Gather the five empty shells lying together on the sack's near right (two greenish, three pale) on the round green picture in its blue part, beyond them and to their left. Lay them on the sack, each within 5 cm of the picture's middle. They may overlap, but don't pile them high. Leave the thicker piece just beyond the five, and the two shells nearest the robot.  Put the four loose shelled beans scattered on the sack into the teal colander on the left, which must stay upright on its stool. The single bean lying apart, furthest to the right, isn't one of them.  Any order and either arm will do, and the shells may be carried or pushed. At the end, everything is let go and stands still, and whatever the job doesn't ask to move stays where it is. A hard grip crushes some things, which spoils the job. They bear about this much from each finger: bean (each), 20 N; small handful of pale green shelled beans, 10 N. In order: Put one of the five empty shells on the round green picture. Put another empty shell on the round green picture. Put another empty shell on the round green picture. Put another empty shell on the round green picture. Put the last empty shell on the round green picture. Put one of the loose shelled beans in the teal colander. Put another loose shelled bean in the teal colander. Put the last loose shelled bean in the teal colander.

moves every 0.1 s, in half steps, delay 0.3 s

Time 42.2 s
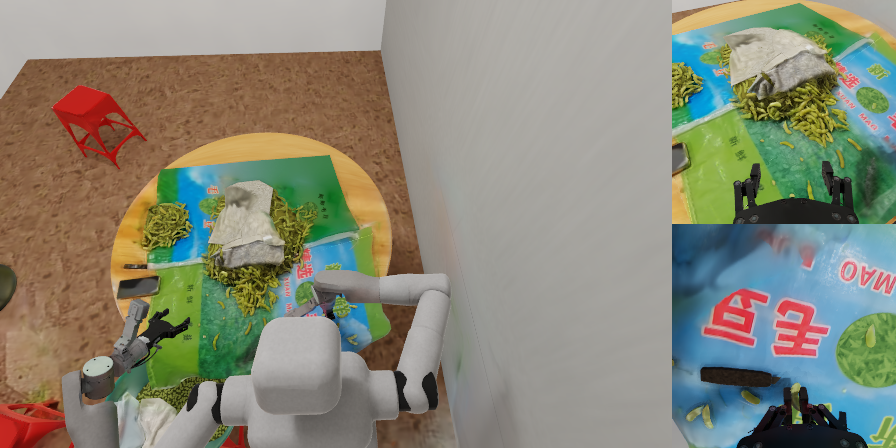C559 R489817350498600501456498590009e567734338 L379766331531559575593498464070e387729208

R483524527
R494514509
R498508502
R500502498
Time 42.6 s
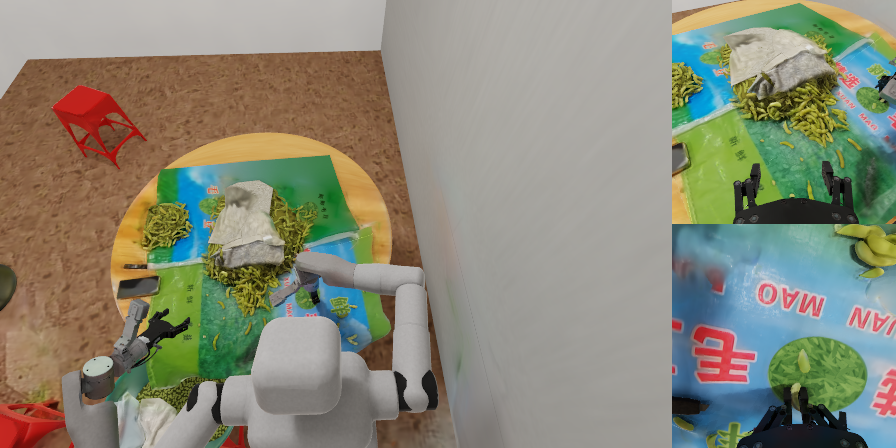C559 R478822364500600500458500591009e550733342 L379766331531559575593498464070e387729208

hold
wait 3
R500502500500500500513
R500502500500500500513
R500500500500500500510
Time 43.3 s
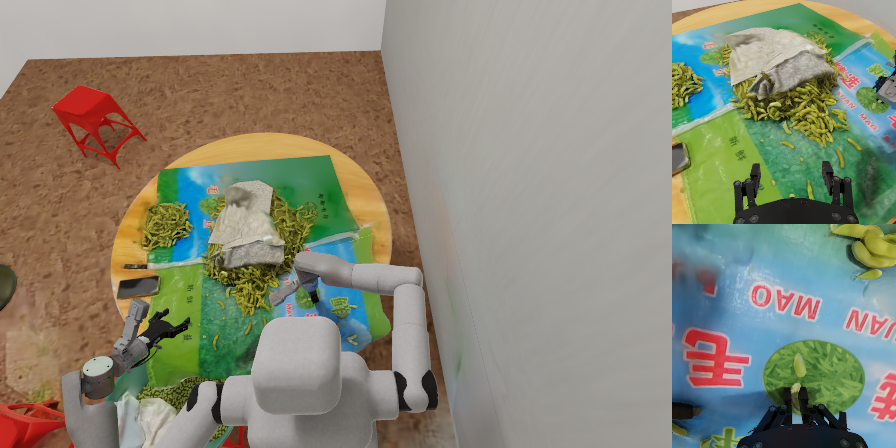C559 R478824364500600500458500591009e549734342 L379766331531559575593498464070e387729208

hold
hold
hold
hold
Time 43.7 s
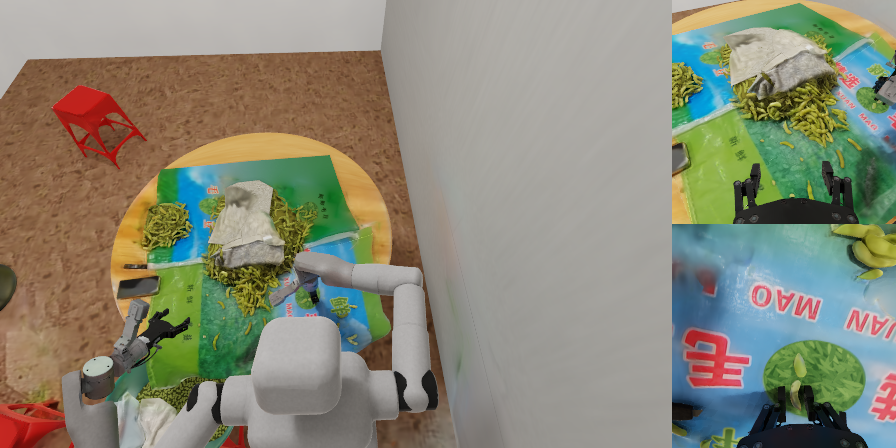C559 R478824364500600500458500591021e549733342 L379766331531559575593498464070e387729208

R505476497
R510452492
R524454478502474502500
R537470466504448503500
R556488453502440500500e553442498
R561492448502440500500e554440494
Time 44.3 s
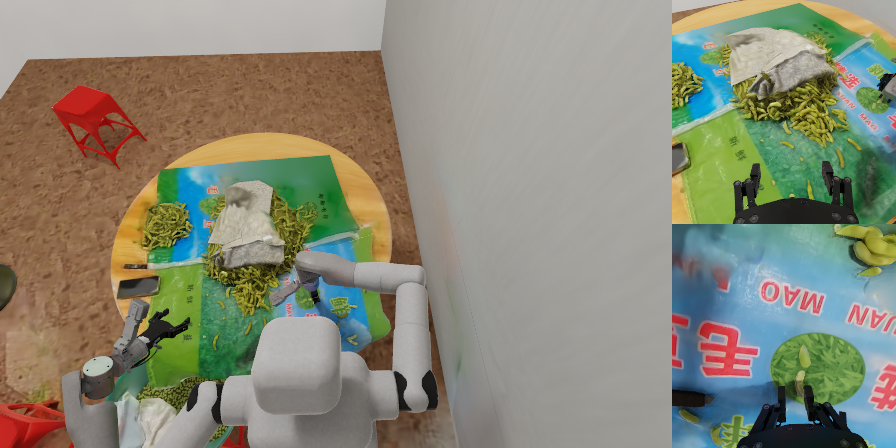C559 R479819362500600500455500589021e552730343 L379766331531559575593498464070e387729208

R564492451504440499500
R563494449504440499500
R559500448502446500500
R556506450502454500500
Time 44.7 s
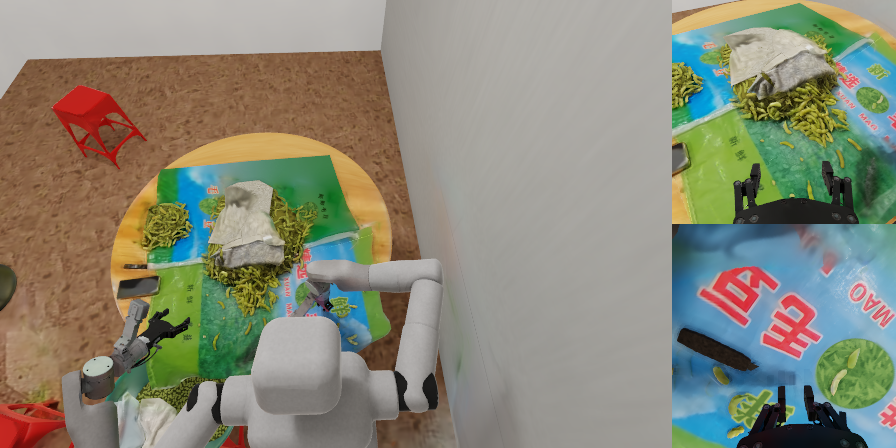C559 R489816352499600501422499562021e562721342 L379766331531559575593498464070e387729208

R544510461502476500500
R532514469500494500500
R517508485e507492495
R507504493e500490500
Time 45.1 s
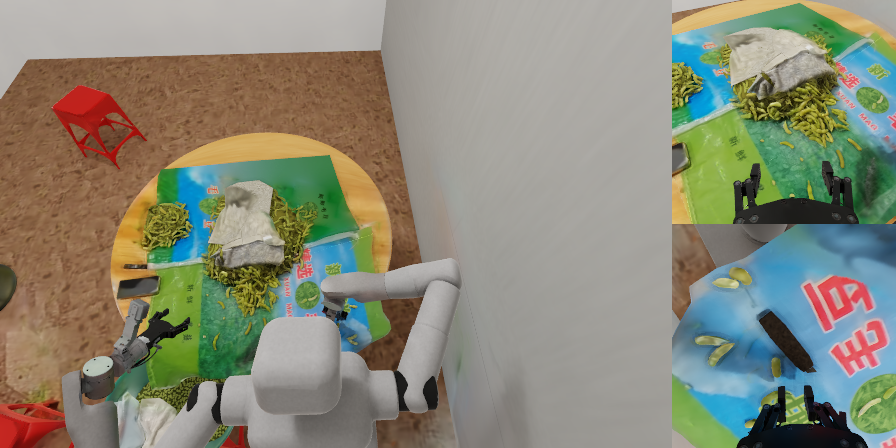C559 R500817343498600502405497531021e571716339 L379766331531559575593498464070e387729208

hold
hold
hold
hold
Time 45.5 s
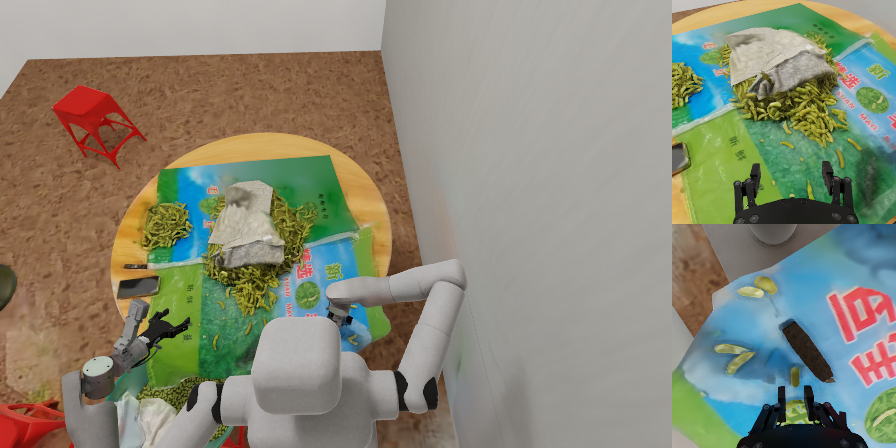C559 R503819340498600502405497530021e574715338 L379766331531559575593498464070e387729208

R498504500
R498510500
R498512502
R500514502
R500514502
R502514500
R502510500
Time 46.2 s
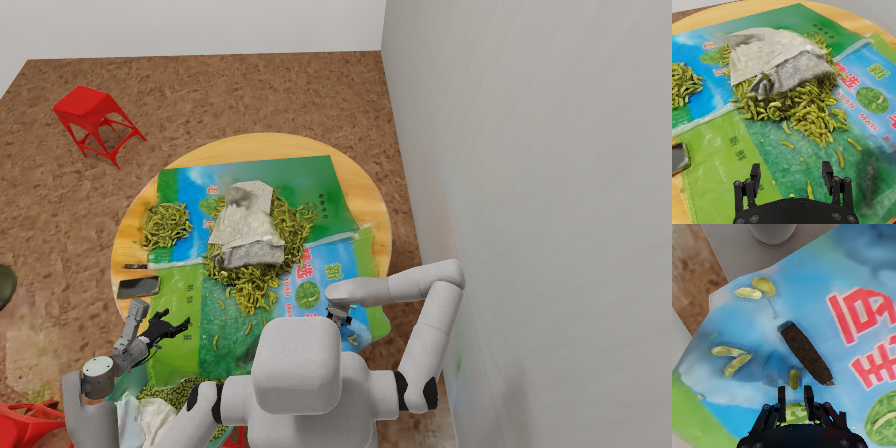C559 R502820340498600502405497530021e573715338 L379766331531559575593498464070e387729208

R500508500
R500508500
R500510500
R500510500
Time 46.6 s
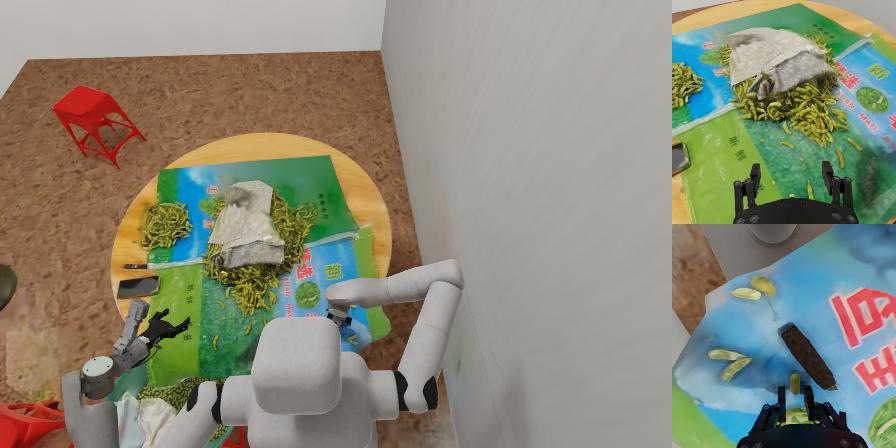C559 R502822340498600502405497530021e573716338 L379766331531559575593498464070e387729208

R500500500
hold
hold
hold
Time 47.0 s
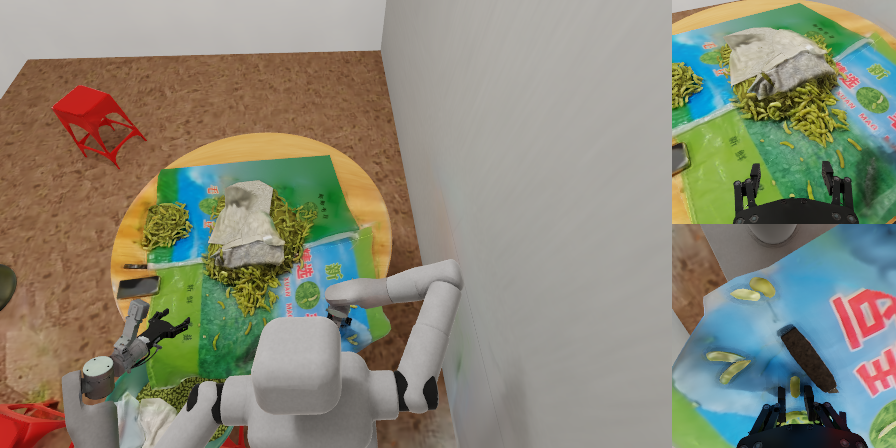C559 R502823340498600502405497530021e572717338 L379766331531559575593498464070e387729208

R500502500500500500487
R500506500500500500487
R500506500500500500491
hold
R500480500
R502458500
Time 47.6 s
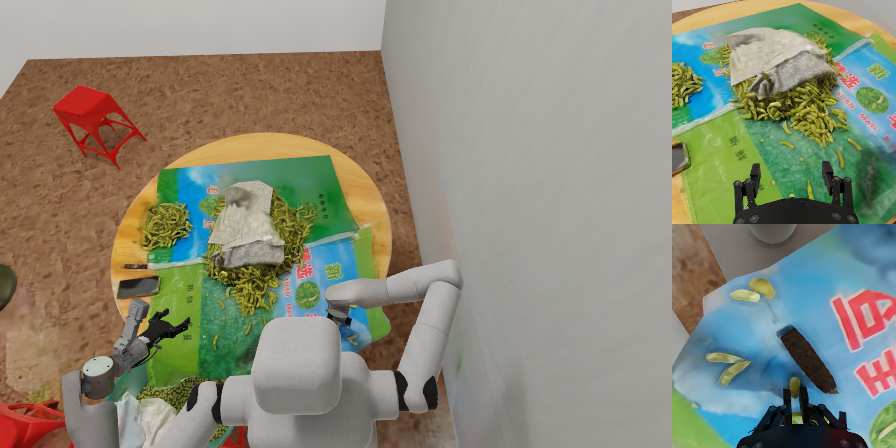C559 R502823340498600502405497530010e572717338 L379766331531559575593498464070e387729208

R497464504
R497484506
R500496500
hold
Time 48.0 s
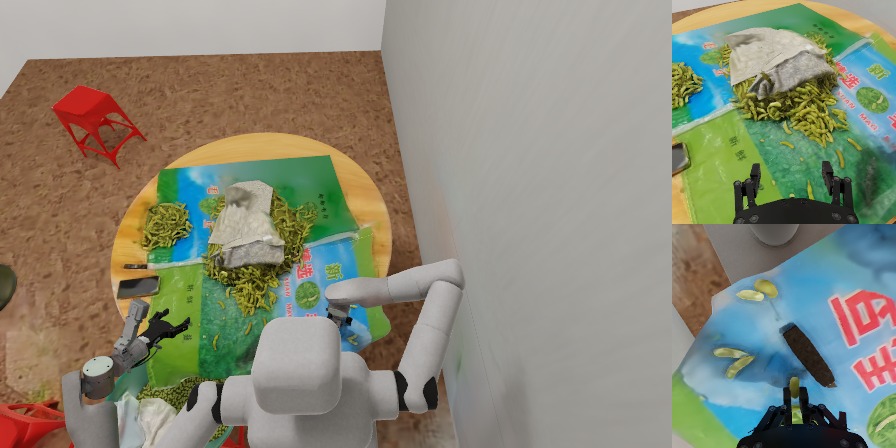C559 R503819339498600502405498530010e573715338 L379766331531559575593498464070e387729208

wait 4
R481494517
R460486531
R435488555500524500500
R420494566500548500500
R413504571500560500500
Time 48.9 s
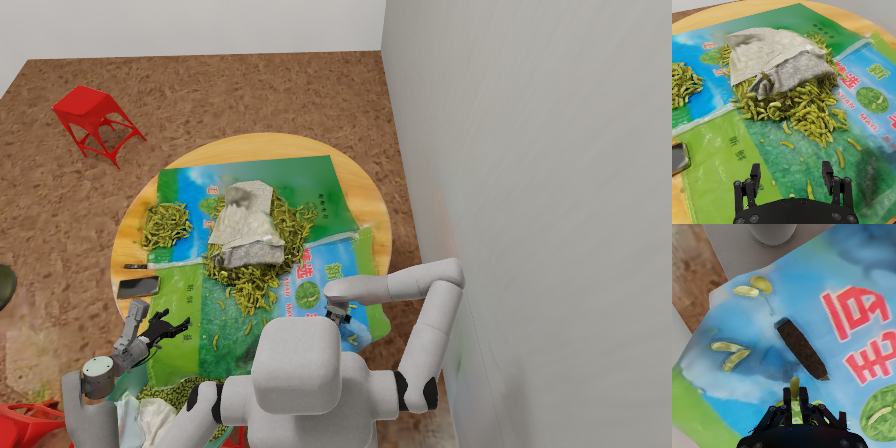C559 R500817341498600501405498530010e571714339 L379766331531559575593498464070e387729208

R412508565498562500500
R415512561496564499500
R418516560496564499500
R437530545498540500500e422530502
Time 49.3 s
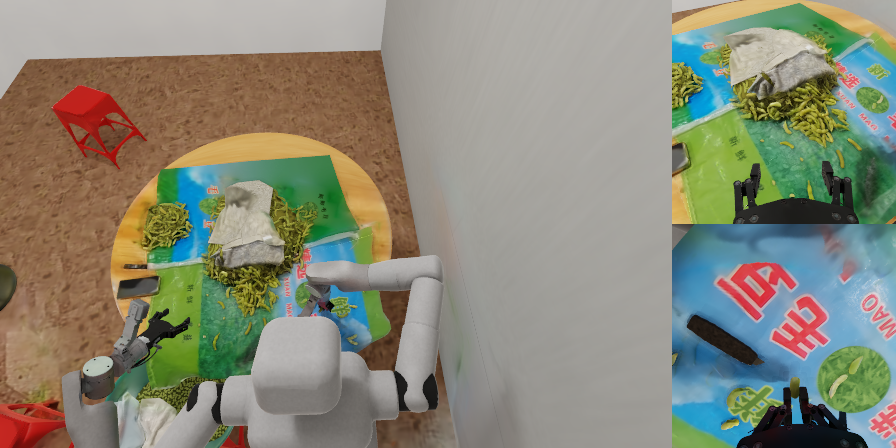C559 R486816355499600502421498561009e558719343 L379766331531559575593498464070e387729208

R451540532500516500500e435526498
R474536520
R486528510
R495518503
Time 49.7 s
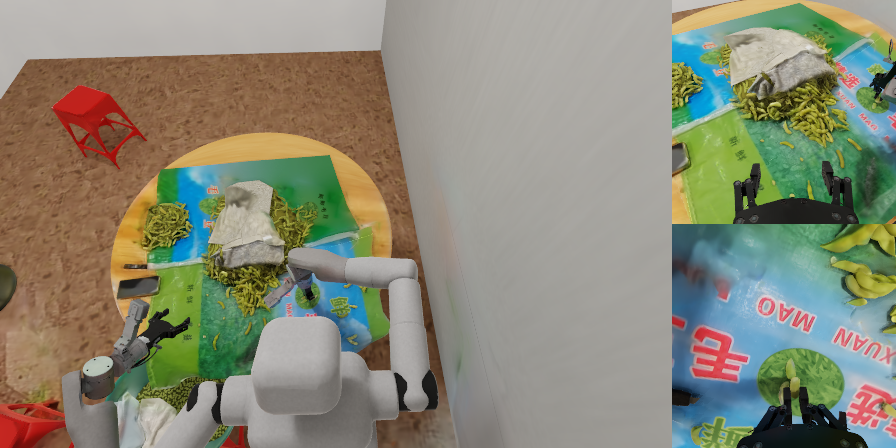C559 R471819365499600500447500585009e543725344 L379766331531559575593498464070e387729208

R500508502
hold
hold
hold
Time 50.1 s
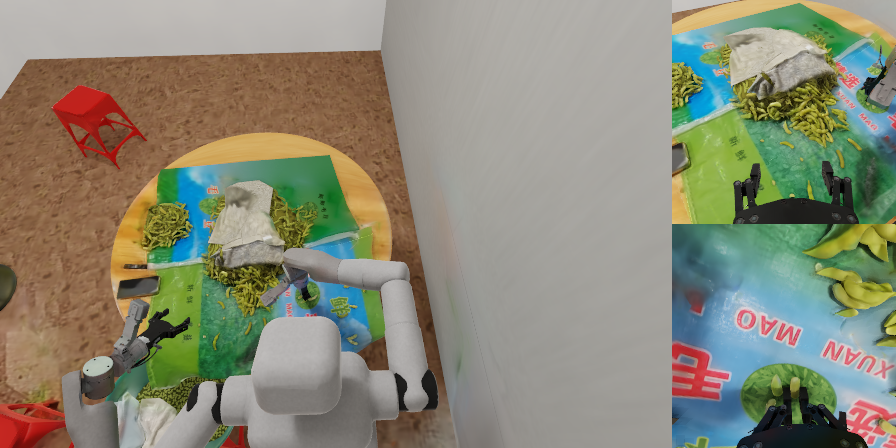C559 R469823367500600500448500585009e538728344 L379766331531559575593498464070e387729208

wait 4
R500502500500500500513
R500502500500500500513
R500500500500500500510
hold
hold
